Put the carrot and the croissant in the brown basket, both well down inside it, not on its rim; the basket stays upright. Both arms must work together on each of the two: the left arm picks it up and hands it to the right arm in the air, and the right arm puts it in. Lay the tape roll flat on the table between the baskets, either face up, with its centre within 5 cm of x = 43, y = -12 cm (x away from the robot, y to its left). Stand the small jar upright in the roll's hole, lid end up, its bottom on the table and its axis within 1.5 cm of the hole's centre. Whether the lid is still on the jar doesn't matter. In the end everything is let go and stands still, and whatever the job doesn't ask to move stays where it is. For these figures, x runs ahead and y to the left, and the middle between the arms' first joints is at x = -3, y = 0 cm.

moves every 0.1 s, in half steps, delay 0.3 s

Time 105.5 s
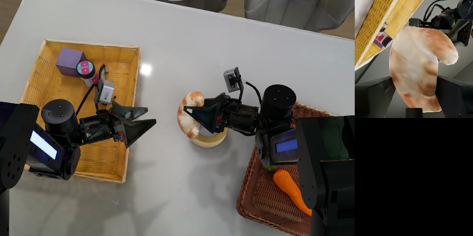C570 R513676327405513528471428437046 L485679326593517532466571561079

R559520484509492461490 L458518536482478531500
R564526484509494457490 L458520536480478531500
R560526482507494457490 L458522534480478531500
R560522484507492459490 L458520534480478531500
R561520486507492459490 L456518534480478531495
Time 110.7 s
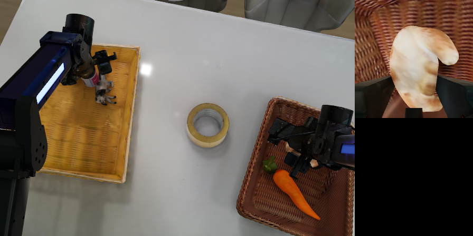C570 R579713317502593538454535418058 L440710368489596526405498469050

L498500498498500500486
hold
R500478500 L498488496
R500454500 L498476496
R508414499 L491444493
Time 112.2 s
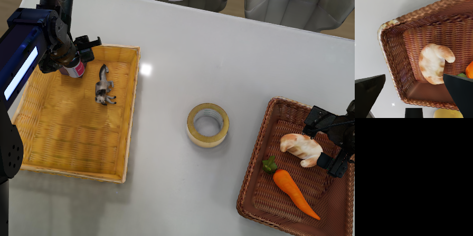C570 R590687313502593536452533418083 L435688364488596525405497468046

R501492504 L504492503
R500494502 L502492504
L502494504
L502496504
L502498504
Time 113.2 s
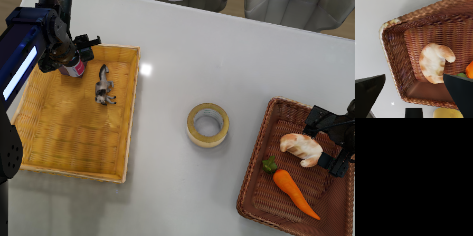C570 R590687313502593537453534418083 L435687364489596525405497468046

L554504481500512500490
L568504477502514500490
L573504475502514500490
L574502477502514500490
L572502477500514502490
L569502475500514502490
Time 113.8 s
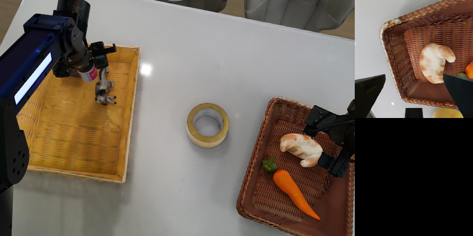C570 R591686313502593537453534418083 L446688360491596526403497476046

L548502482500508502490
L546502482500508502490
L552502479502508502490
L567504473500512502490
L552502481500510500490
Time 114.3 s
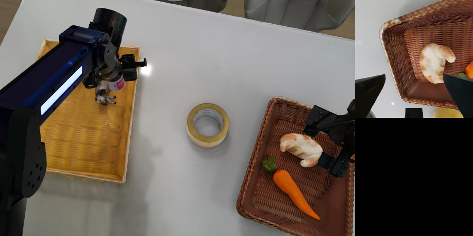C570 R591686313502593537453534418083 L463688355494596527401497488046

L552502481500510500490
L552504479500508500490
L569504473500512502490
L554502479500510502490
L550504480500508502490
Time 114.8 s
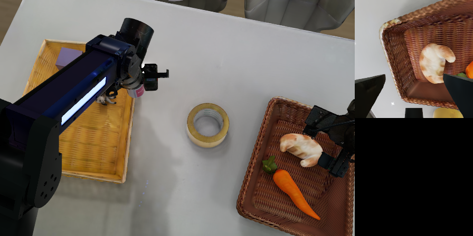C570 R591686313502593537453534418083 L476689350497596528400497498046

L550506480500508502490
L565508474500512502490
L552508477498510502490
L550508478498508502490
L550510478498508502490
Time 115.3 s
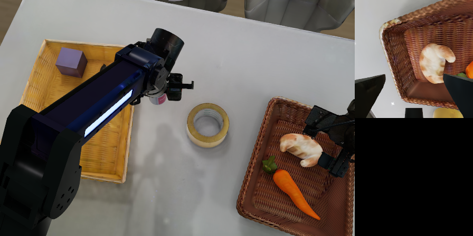C570 R591686313502593537453534418083 L492689345500596529400497508046

L563510472498512502490
L549508476498508502490
L544508478498508502490
L536508483498506502490
L536510483498506502490
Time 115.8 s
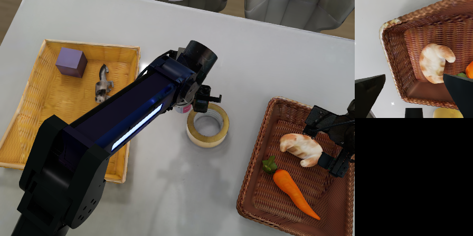C570 R591686313502593537453534418083 L507689340503596529402498519046

L532508482498506502490
L522508485
L515508490499502504490
L511508493
L509508491499502504490
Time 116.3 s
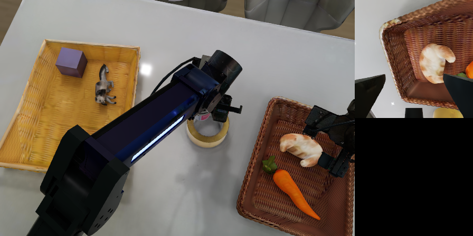C570 R591686313502593537453534418083 L518690336506596529403498525046

L507508491
L507508493
L507508493498502502490
L503508496
L499506496
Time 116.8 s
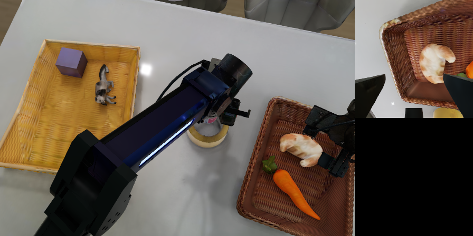C570 R591686313502593537453534418083 L522690334506596529404498528046

L498506496
L496506497
L496506497
L496506497
L496508497
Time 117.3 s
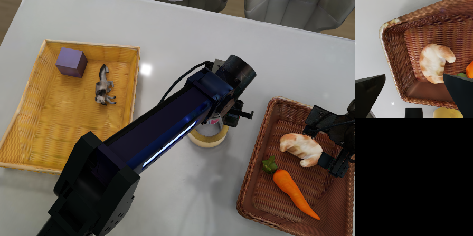C570 R591686313502593537453534418083 L523690334506596528404498529046

L498506498
L498506498
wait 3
L500514502
L500528502
L500552502
L500570502
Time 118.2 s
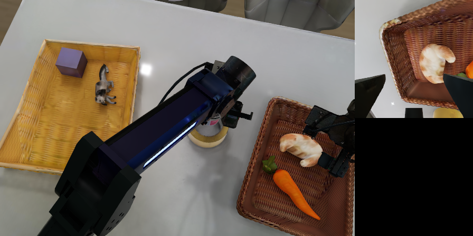C570 R591687313502593537453534418083 L523691333505596528404497529046

L500578502
L501576504
L501552506
L501532506
L503512508
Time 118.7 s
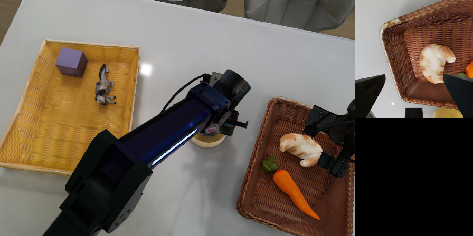C570 R591687313502593537453534418083 L523707333505596527404497529046

L503508506
L501504504
L499502504
L499502504502500500514
L499502504502500500510
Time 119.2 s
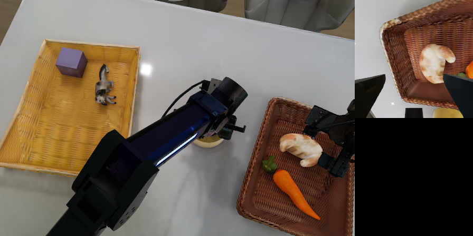C570 R591687313502593537453534418083 L523711333505596528404497529046

L498502502500498500507
hold
hold
hold
L498486498
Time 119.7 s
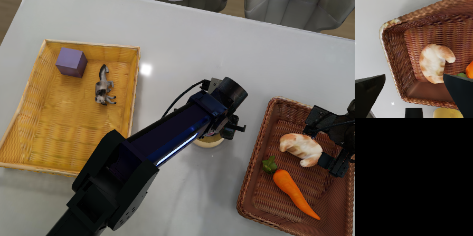C570 R591687313502593537453534418083 L523711334505596528404497529055

L498470498
L496430497
L496396497
L475382497502500500513
L453386494500500500513
L439398494500500502519
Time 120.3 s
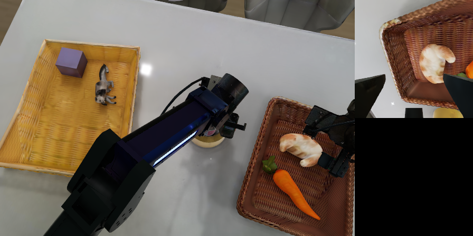C570 R591687313502593537453534418083 L523701333505596528404497528055

L439402496500502500513
L459426495500504500512
L473450493498504500506
L489480491
L497492492
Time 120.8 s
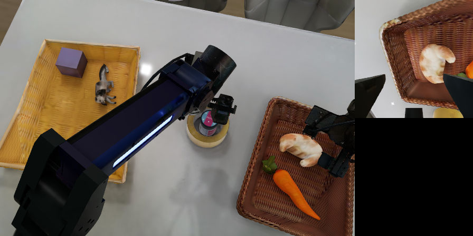C570 R591687313502593537453534418083 L512679333505595530404496526079

L501496496
L502496498
L504496498
L504494499
L502494500
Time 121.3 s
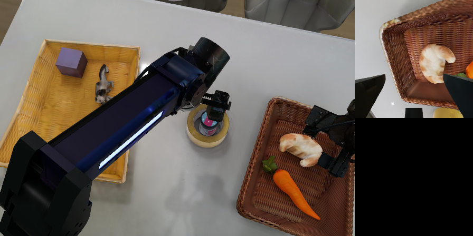C570 R591687313502593537453534418083 L509675332504596528404496527082

L502496500
hold
hold
hold
hold
hold
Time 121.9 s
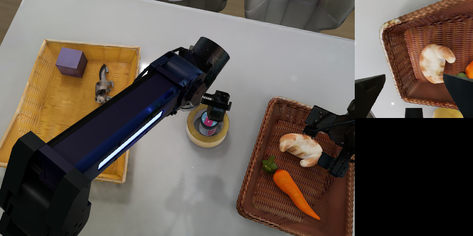C570 R591687313502593537453534418083 L509674332505596528404496528082

hold
hold
hold
hold
hold
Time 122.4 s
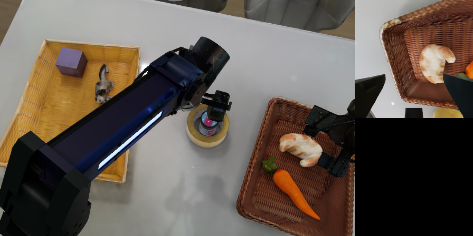C570 R591687313502593537453534418083 L509674332505596528404497528082

hold
hold
hold
hold
hold
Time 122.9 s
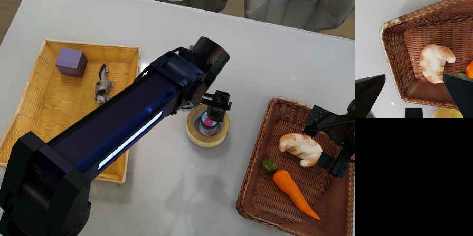C570 R591687313502593537453534418083 L509674332505596528404497528082

done
